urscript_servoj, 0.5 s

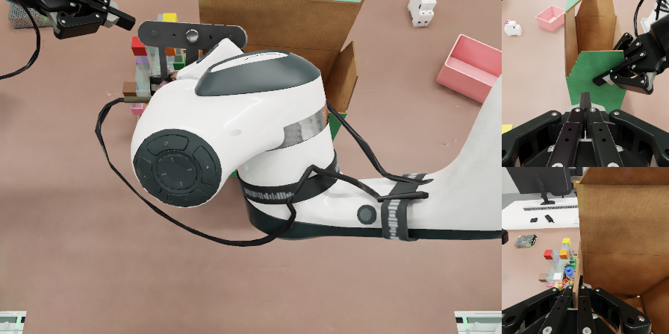R joints 62 16 5 -106 -62 130 107, 402 69 305, 74 6 -67, 1 -100 -8, 4. L joints -44 -14 20 -133 -61 127 102, 434 164 390, -2 -81 -58, -100 1 2, 0. Camera 20 -6 834, 40 -1 -92, -1 -100 1
servoj([1.0784, 0.2774, 0.0952, -1.8512, -1.0885, 2.2614, 1.8706]) # right
rq_move(244) # right
servoj([-0.7697, -0.2523, 0.3561, -2.3292, -1.0634, 2.2109, 1.7753]) # left
rq_move(254) # left

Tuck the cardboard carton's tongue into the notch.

servoj([1.0701, 0.3944, 0.1372, -1.7952, -1.1790, 2.2203, 1.9241]) # right
rq_move(254) # right
servoj([-0.7582, -0.2699, 0.3465, -2.3328, -1.0696, 2.2121, 1.7914]) # left
rq_move(255) # left
